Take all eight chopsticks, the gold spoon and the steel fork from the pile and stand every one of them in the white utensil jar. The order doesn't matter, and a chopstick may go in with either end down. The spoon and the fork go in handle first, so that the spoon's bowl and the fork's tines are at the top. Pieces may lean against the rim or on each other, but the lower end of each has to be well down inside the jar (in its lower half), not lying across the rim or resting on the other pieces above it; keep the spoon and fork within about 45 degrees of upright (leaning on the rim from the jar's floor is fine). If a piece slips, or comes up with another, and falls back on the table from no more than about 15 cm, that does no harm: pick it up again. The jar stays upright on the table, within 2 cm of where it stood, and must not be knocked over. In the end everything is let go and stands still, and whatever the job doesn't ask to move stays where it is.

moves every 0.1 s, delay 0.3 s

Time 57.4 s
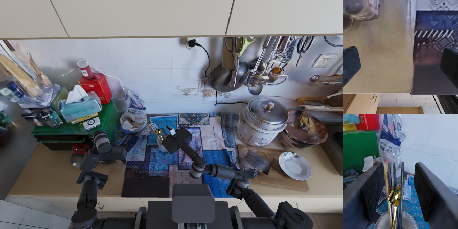C550 R488705392443522579581499558032e590721323 L409742354502600497600498499086e378714322

R542532503483518492500
R542532503482517494505
R543533503481518495500
R543533503481518496505
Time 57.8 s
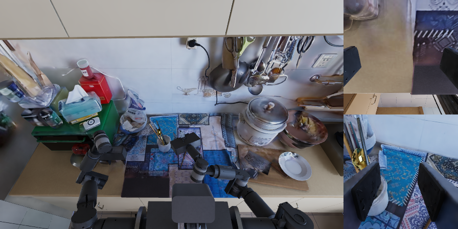C550 R505717392467546583593499537039e587718324 L409742354502600497600498499086e378714322

R542532503482518498500
R542533503482518499505
R543533502481518500500
R541531502481517501500e509490508
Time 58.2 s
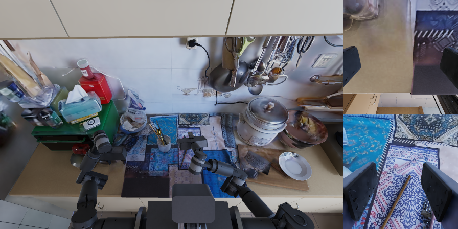C550 R524731394492569572599499511046e584716324 L409742354502600497600498499086e378714322

R538530502483516502500e511489509
R528528502484512503505
R515526501485508504505
R504518500490504503500
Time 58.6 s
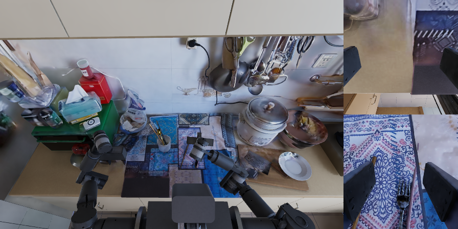C550 R544747395509588547598500482050e585712326 L409742354502600497600498499086e378714322

R498512499493501501500
R496506500496500501500
R499501500
hold
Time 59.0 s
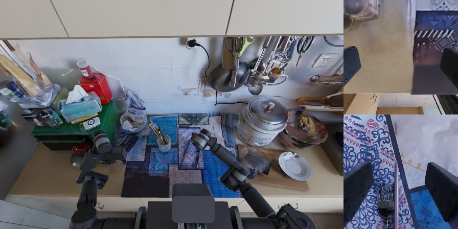C550 R548755395509595531596500474055e586710328 L409742354502600497600498499086e378714322

hold
hold
R500506501500500500461
R500511502500500500461
R500513501500500500484
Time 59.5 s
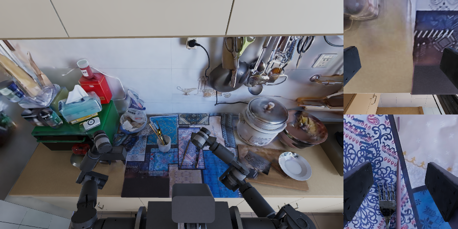C550 R548756395508595529596500474055e585709328 L409742354502600497600498499086e378714322

R500514500
R500512500
R500510500
R500505500e505498502
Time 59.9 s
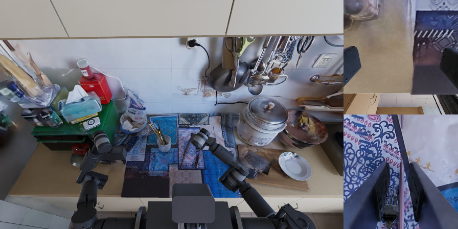C550 R547759395507595530597501474018e585710327 L409742354502600497600498499086e378714322

Re505496503
hold
hold
hold
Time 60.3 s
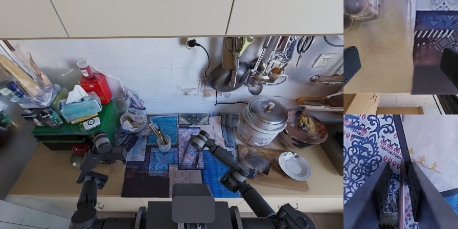C550 R547763396508595530597500474017e586711327 L409742354502600497600498499086e378714322

R500500500500500500483
R500500500500500500483
hold
hold
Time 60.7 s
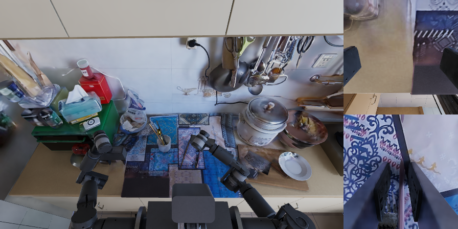C550 R547763396508595530597500474004e586711327 L409742354502600497600498499086e378714322

hold
hold
hold
hold
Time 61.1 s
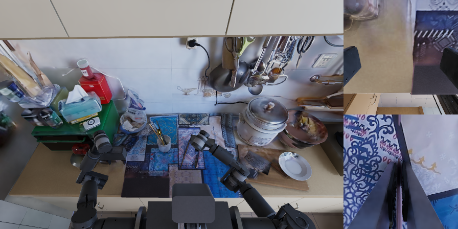C550 R547763396508595530597500474004e586711327 L409742354502600497600498499086e378714322

hold
R500493500502500499497
R500486500503500499497
R497472501508494498497
R494461501512488497497
R487456501515482498497
R484454501517480499497
R476453500518479500497
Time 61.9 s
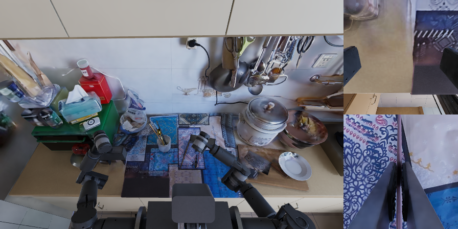C550 R545754395507592538598500480004e588711328 L409742354502600497600498499086e378714322

R468455499519480501497
R459458498520482503497
R451458497521482505497
R448459497521482506497
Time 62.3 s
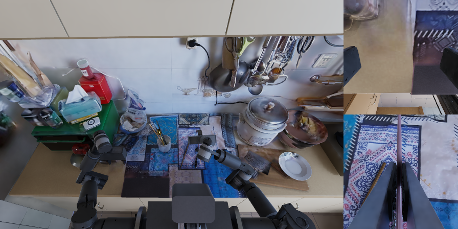C550 R536734396493579561599500510004e593711329 L409742354502600497600498499086e378714322

R448460497520482507497
R446460497519482509497e495512494
R446459496519483510497e494514492
R446463498518484512497
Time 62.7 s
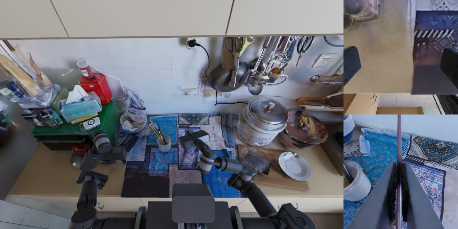C550 R515715395469555577593500537004e594712328 L409742354502600497600498499086e378714322

R445465502518484512497
R449478509515488511497
R455489515512492510497
R470497512507496506497
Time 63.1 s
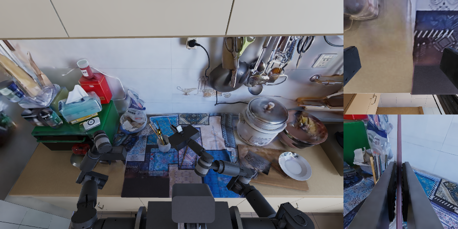C550 R489696395439521577578499562004e591717325 L409742354502600497600498499086e378714322

R483499507504498503497
R491500504
R497501501
hold
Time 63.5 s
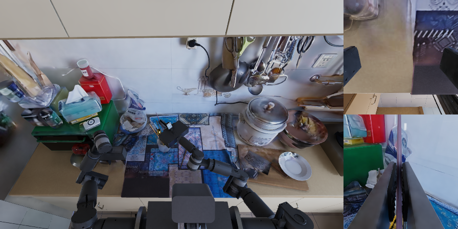C550 R476694400433506574574499568004e586719323 L409742354502600497600498499086e378714322

hold
hold
R501506499
R501513499
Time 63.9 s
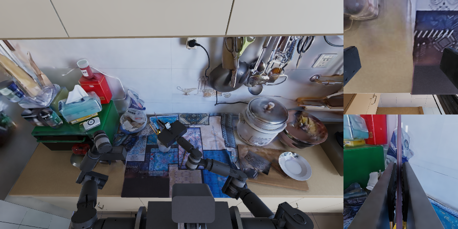C550 R474695400432505573573499568004e585719322 L409742354502600497600498499086e378714322

R501524499
R502532498
R503535498e507515492
R502536498e508513492
R502526499
